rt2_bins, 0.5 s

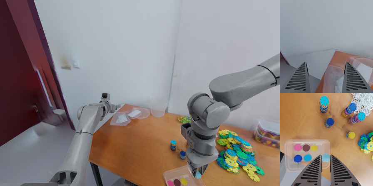R 39 -216 82, 5 -17 -98, 25 -95 18, 26. L 509 233 116, 88 1 -47, 1 -100 -1, 119. Base. Camera -240 25 584, 90 -1 -43, -1 -100 0

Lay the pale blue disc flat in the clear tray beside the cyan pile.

0 111 144 124 124 129 127 209 128 128 128 128 128 128 3 128 128 128
